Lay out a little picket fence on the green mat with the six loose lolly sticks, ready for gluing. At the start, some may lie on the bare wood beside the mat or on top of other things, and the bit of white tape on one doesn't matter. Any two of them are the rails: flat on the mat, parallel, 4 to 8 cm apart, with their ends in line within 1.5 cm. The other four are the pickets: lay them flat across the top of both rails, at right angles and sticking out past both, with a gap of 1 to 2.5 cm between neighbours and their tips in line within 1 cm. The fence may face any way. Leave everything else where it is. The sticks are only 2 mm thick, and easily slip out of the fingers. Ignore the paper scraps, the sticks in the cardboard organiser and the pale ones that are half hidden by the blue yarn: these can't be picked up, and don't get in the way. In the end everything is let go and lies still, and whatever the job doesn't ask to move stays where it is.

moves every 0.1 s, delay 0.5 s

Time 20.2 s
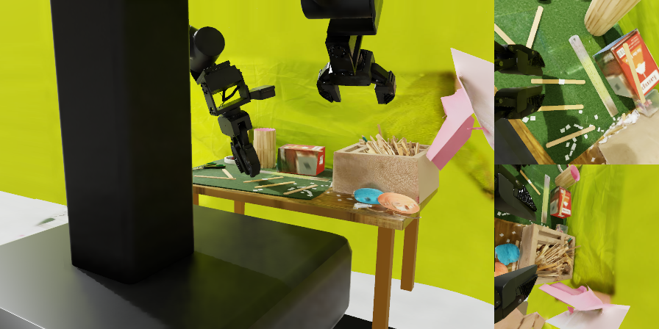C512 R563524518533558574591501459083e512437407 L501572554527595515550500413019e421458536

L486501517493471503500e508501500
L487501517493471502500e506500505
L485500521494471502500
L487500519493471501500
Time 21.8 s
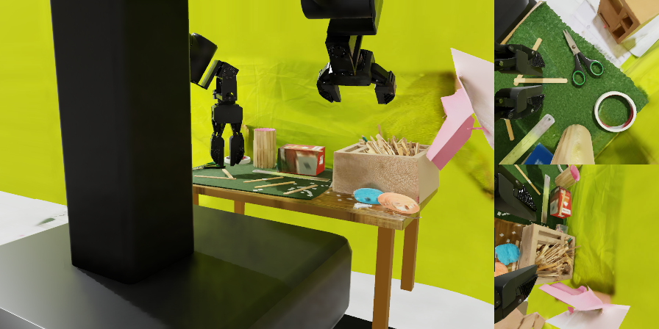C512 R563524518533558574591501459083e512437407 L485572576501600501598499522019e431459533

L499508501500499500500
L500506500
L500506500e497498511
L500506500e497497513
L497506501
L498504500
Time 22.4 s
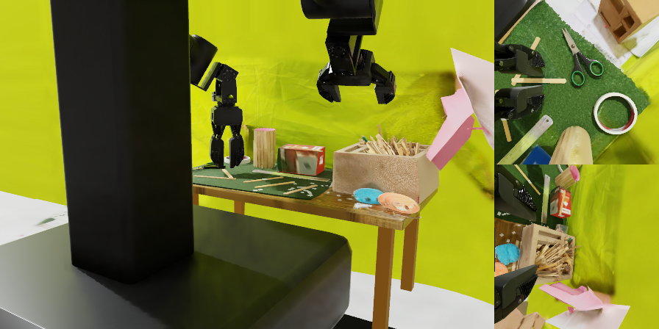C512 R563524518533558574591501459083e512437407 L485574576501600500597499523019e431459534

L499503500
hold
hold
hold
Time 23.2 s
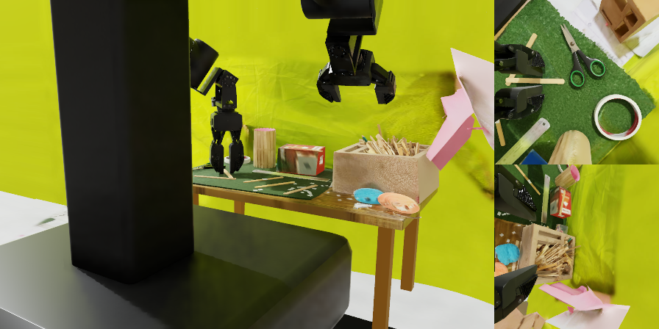C512 R563524518533558574591501459083e512437407 L485577576501600500597499523019e432458538

L499500499500500500492
L499500499500500500492
L500500500500500500492
hold
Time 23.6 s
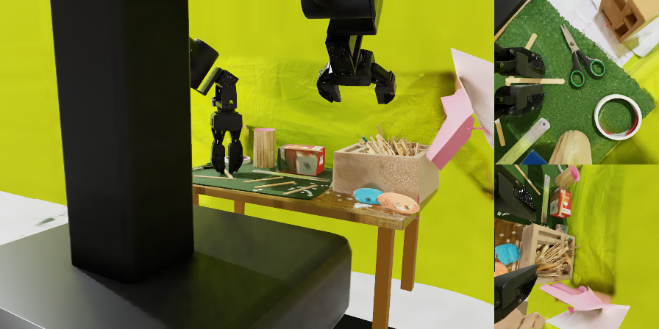C512 R563524518533558574591501459083e512437407 L485577576501600500597499523011e432458538

hold
hold
hold
L500494500
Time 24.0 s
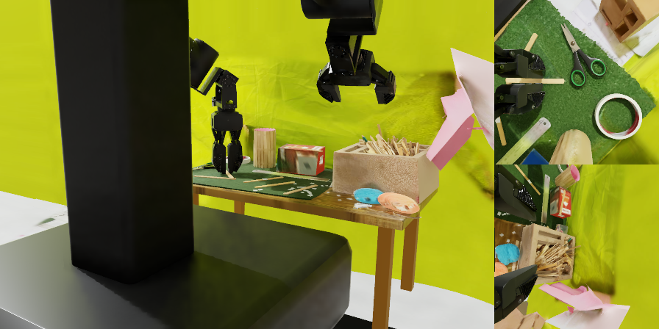C512 R563524518533558574591501459083e512437407 L486577576501600500597499523009e431459537

L500489500
L505482492500498500492
L510477483500496500492
L524484465500491499492e495504475
L533493452500488499492e506504471
L536501442500489500492
L536503444500489500492
L526511459500492500492
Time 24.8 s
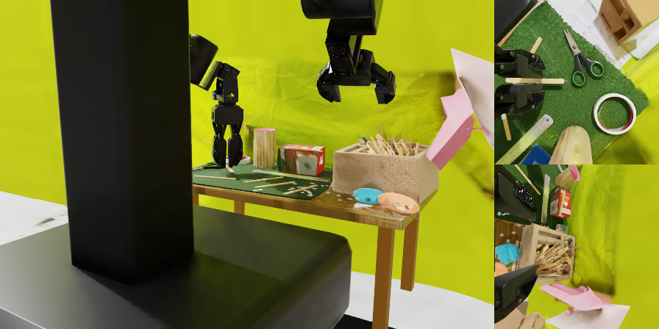C512 R563524518533558574591501459083e512437407 L486571575500600501597500525009e429459534

L517518473500495500492e517499507
L505517490
L502511499
L500507501
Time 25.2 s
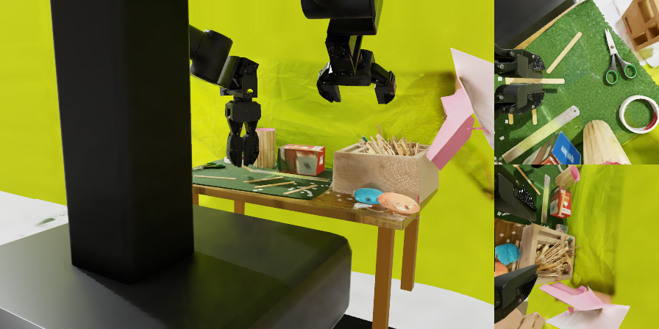C512 R563524518533558574591501459083e512437407 L498569558500600503591499541009e432460523

L502504499
L502502499e500499510
L502500499e499500508
hold
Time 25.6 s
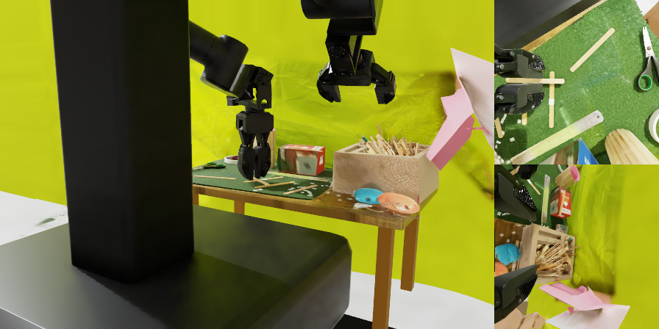C512 R563524518533558574591501459083e512437407 L504574548500600503588499547009e439460522

hold
hold
hold
hold
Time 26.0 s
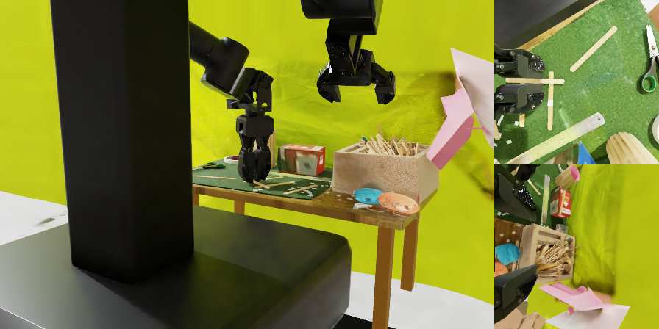C512 R563524518533558574591501459083e512437407 L504576548500600502588499547009e440460524

L501498499500500500514
L500495500500500500511
L499491500500500500509
L497488501
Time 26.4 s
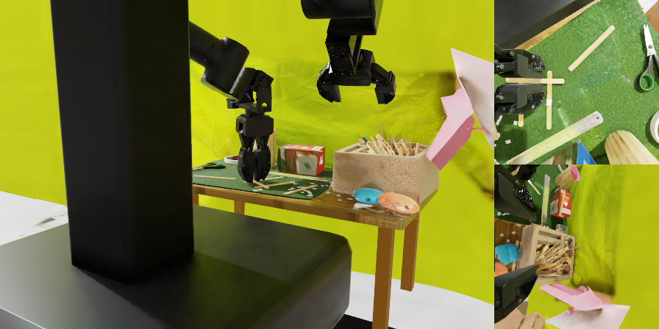C512 R563524518533558574591501459083e512437407 L504576549500600503588499547009e439460525

L487486507500490500500e479501506
L476485513500481500500e474501504
L467491517500476500500
L467497517499473499500
L463501519499471500500
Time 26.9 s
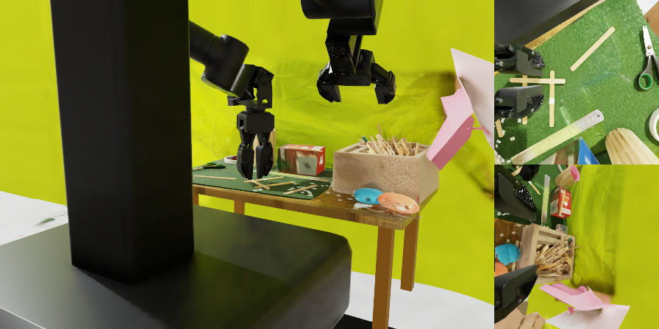C512 R563524518533558574591501459083e512437407 L504573548500600502588499547019e437460524

L464501520499471500500
L466502518499473499500e486499498
L468503517500474499500e488499501
L477506513500484500500
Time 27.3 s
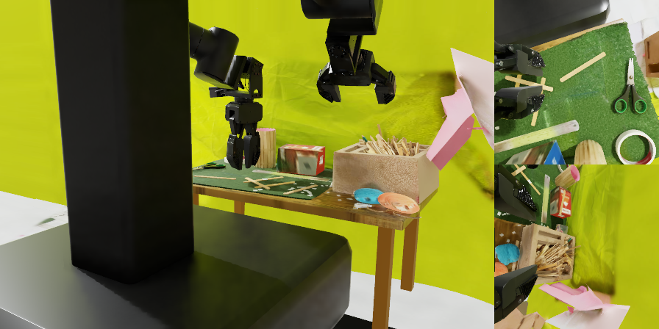C512 R563524518533558574591501459083e512437407 L496568554500600502572498569019e429460524

L489509506500492500500
L495507502500497500500
L499502500e500500504
hold
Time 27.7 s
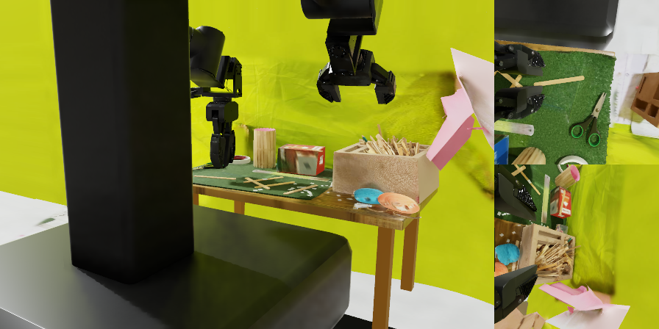C512 R563524518533558574591501459083e512437407 L482569561501600501540499592019e424460521

L499500502
L500499502
L500500502
hold
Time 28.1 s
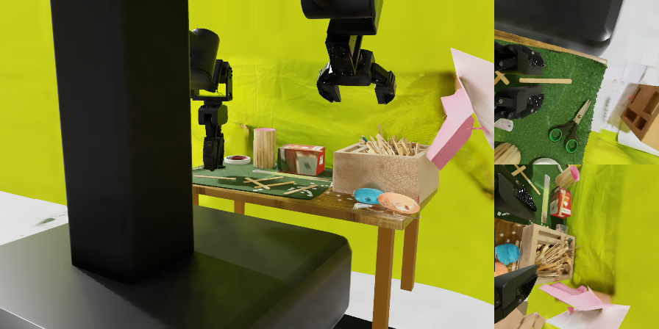C512 R563524518533558574591501459083e512437407 L478572563501600501529499596019e423460521

hold
hold
hold
hold
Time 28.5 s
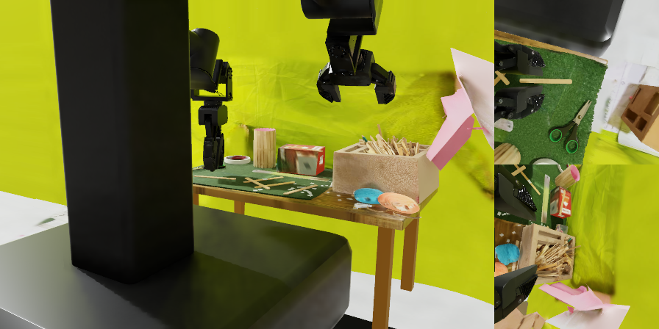C512 R563524518533558574591501459083e512437407 L478572563501600501529499596019e423460522

hold
L499504500
L499508500
L500508499
L501506499
L501504499e500499511
L501504499e500499513
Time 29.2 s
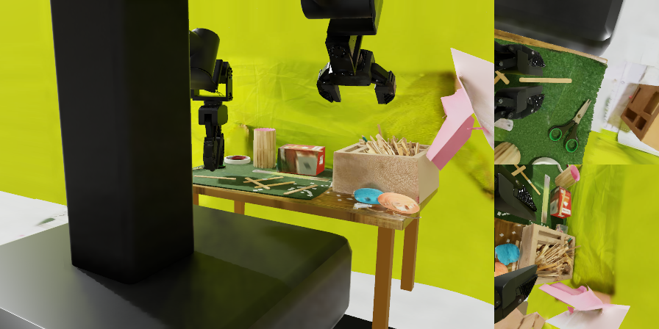C512 R563524518533558574591501459083e512437407 L477572564501600501529499596019e423460522

L501504501
L501505500
L501504499
L502502499
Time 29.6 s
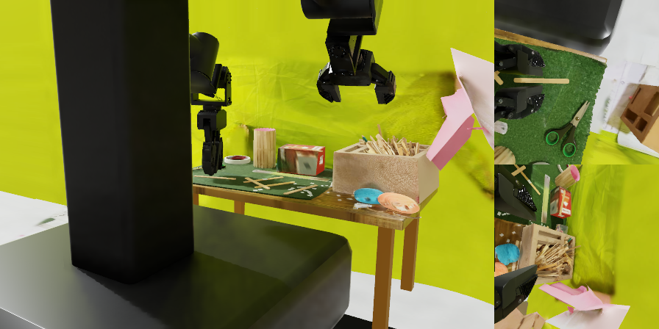C512 R563524518533558574591501459083e512437407 L477575564501600501529499596019e424460523

L503501500e501499507
L503500500e501499507
hold
hold
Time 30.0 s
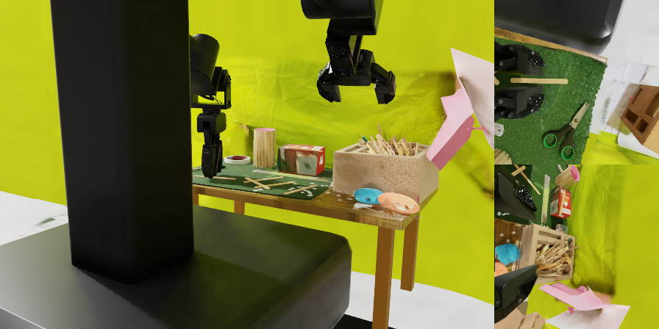C512 R563524518533558574591501459083e512437407 L476577564500600501529499596019e424460526

hold
L501500499500500500480
L501500499500500501480
L500500500500500500486
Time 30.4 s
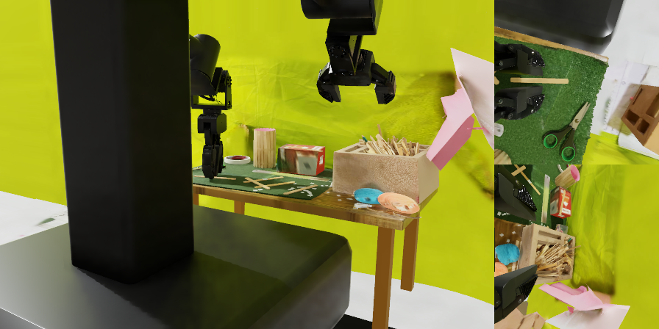C512 R563524518533558574591501459083e512437407 L477577564500600501529499596020e424460528

L500500500500500500492
L499500500500500500492
L499500500500500500492
hold
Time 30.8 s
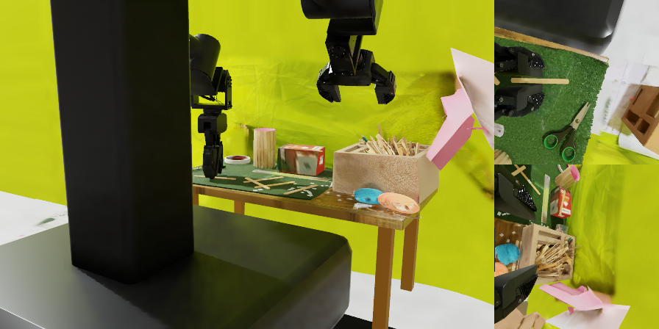C512 R563524518533558574591501459083e512437407 L477577564500600501529499596012e424460528

L499495500
L500489500
L508480497500504500492
L515474493500509500492
L531481488500519499492
L542490484500527499492e513499518
L548495483500530500492
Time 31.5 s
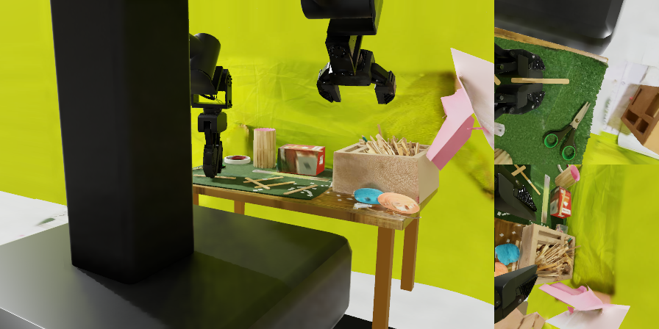C512 R563524518533558574591501459083e512437407 L477576564500600501528499596009e424460528

L546498484500530500492
L548501483500530500492
L547502483501530500492
L535509488501522500492
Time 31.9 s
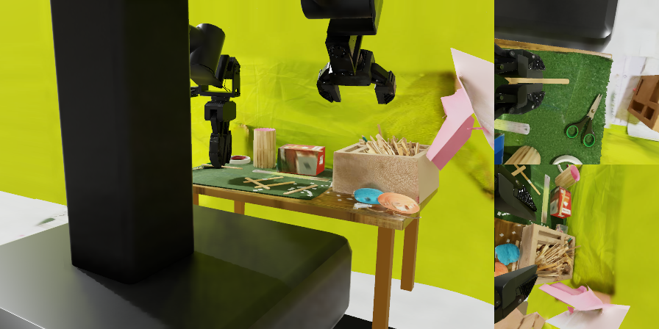C512 R563524518533558574591501459083e512437407 L485568560500600501546499589009e423459530

L523517494500514500492
L509516498500506501492
L504510500
L501506499
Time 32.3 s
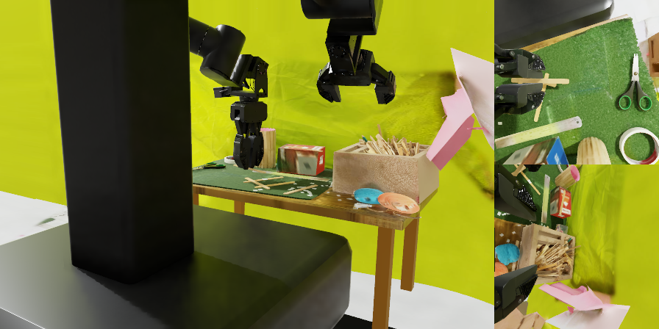C512 R563524518533558574591501459083e512437407 L503568552500600500578499562009e433459536

L501504499
L502501499
L502500500e502498506
L502499500e501498506
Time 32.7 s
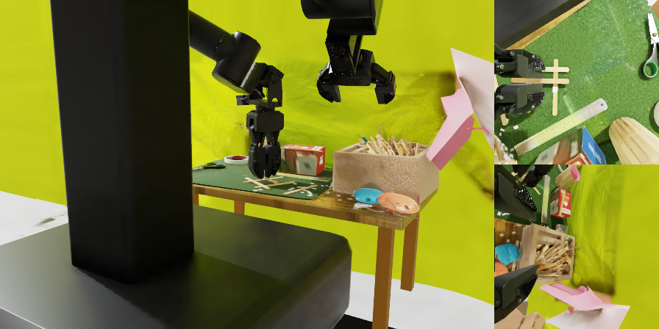C512 R563524518533558574591501459083e512437407 L511574550500600501588499548009e444457537

L501499502
L502499501
L502499500
hold
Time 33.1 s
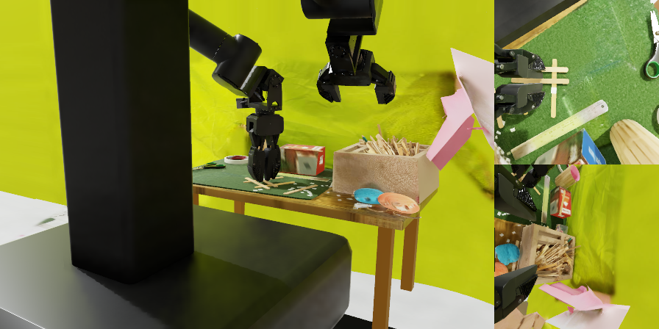C512 R563524518533558574591501459083e512437407 L511576549500600500588500548009e446457536

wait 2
R492510503495503502460 L500497499500500500514
R484520506490506505460 L500495500500500500511
R471531515485509509460e501522524 L498491501500501500509
R466539518481511511460e502530538 L496488501
R461542523481510513473 L484485505501505501500
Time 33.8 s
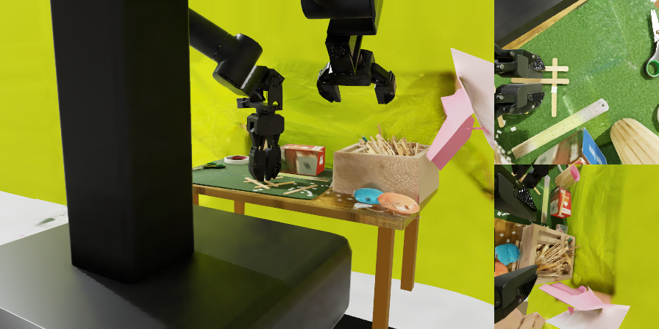C512 R563524518533558574591501459083e511438407 L511576550500600501588499547009e446457538

R461543523481511514483 L471483508502510501500
R463545521481512515492 L455485514504516502500
R465546520481512515500e535527561 L448487515505519502500
R472545516483509514500 L444488516505520502500
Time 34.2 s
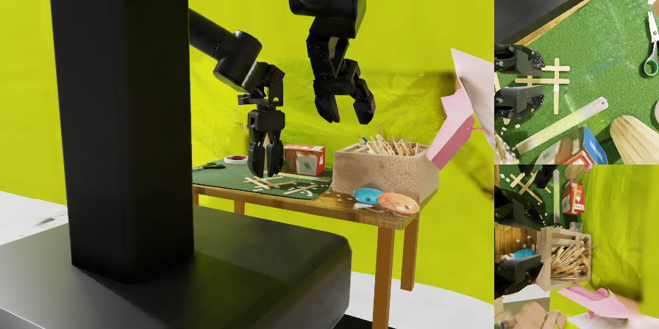C512 R556536519535574557586500448043e510443415 L511572550500600501588499547019e443457539

R479542513486507511500 L444488516504520501500
R487531507492505507500 L451489515504518501500
R495521503497501502500 L458490514504515501500
R499511499e516501505 L473493508503511500500
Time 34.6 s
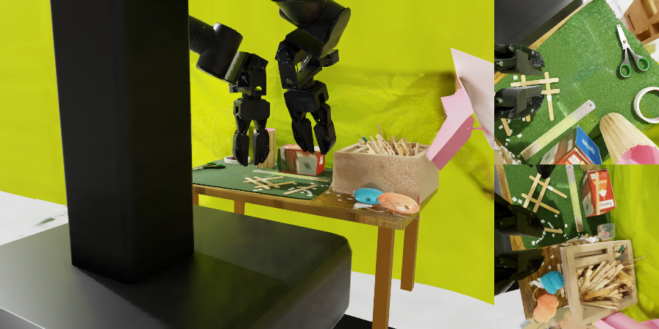C512 R539554526523593528574502433023e511455437 L499566554500600505595499531019e428455546

R499503500e518501501 L481496506502507500500
R503500500 L492497502501503500500
L497499502
hold
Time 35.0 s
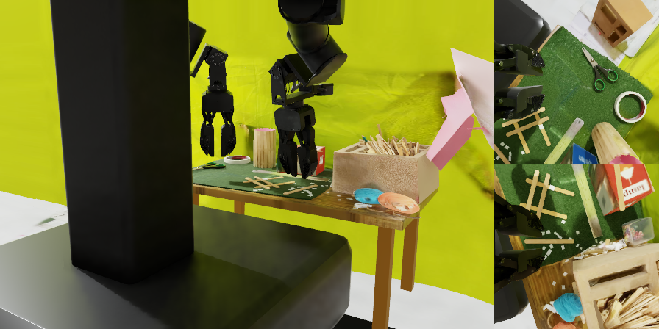C512 R531568530512599511568501426022e521460454 L478561560500599511600499505019e409448555

hold
hold
hold
R501503501
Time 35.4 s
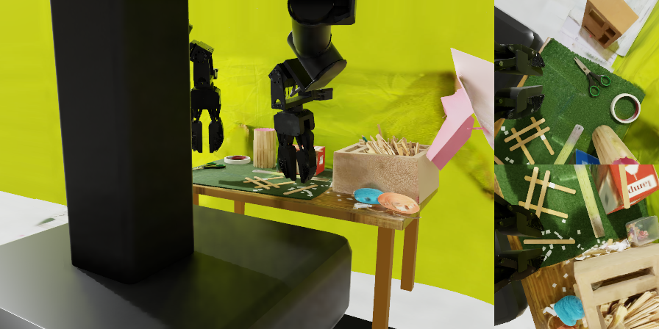C512 R531570530511599511568500426022e526460455 L472559562501599513600500497019e403445557

R501506501
R500507502
R499507503e514500507
R498507504500501500500e517500508
R503507501
R499507501
R499507500
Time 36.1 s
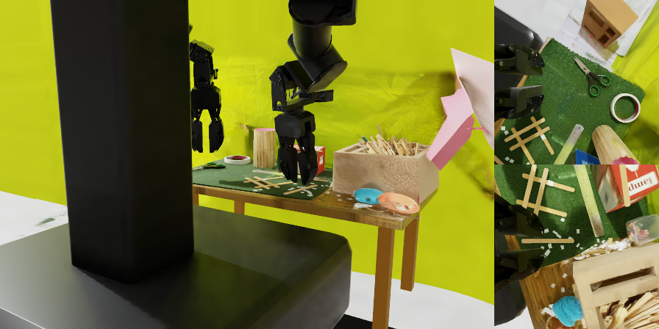C512 R532572530512599511568500426022e527460456 L472559562501599513600500497019e403445557

R499504501e511499505
R499502501e513499504
R503502500
hold
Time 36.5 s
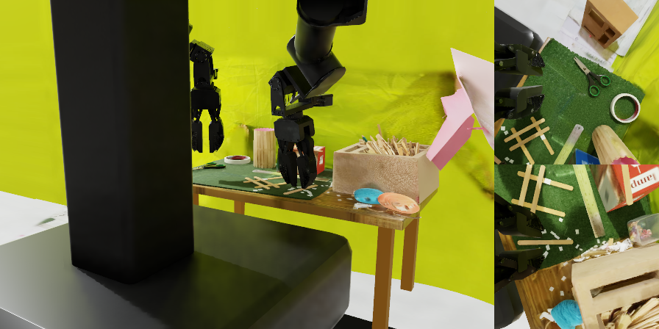C512 R532574531512599510567500426022e531460459 L472559563501599513600500497019e403445557

R499501500
R499501500e509499503
R500500500
R500500500500500500500
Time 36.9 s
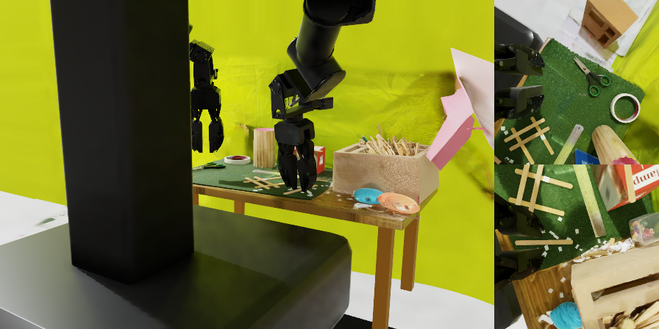C512 R532576532512599511567500426022e534460460 L472559563501599513600500497019e403445557

R498500500
R497500499
R498500499
hold
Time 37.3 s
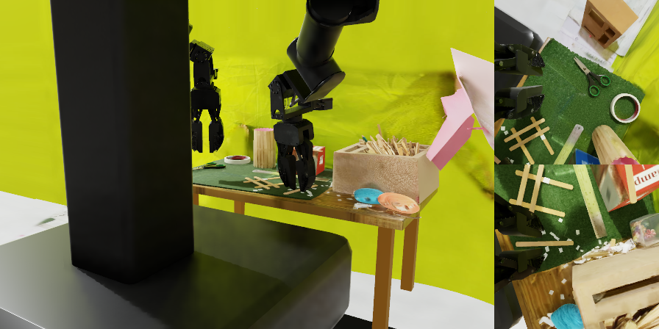C512 R531576532511599511567500425022e535460460 L472559563501599513600500497019e403445557

hold
R498500500500500501478
R499500500500500500478
R500501500500500500485
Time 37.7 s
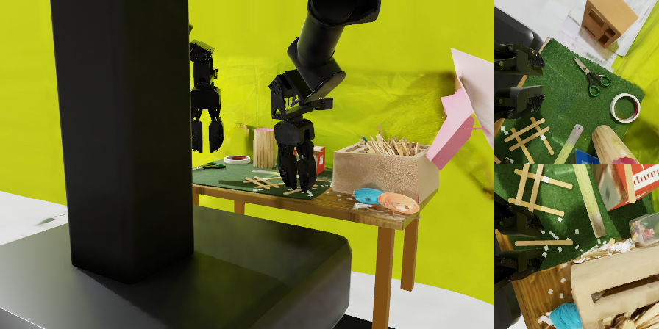C512 R532576532512599511567500425022e536460461 L472559563501599513600500497019e403445557

R499500498500500500492
R499499499500500500492
R499500499500500500492
hold
hold
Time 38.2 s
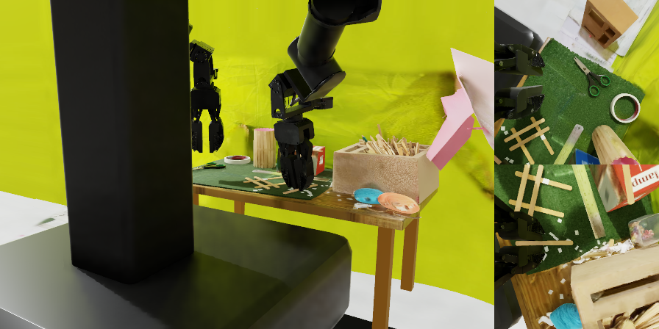C512 R531576532511599511566501425009e536460460 L472559563501599513600500497019e403445557

hold
hold
R500495499
R500489499
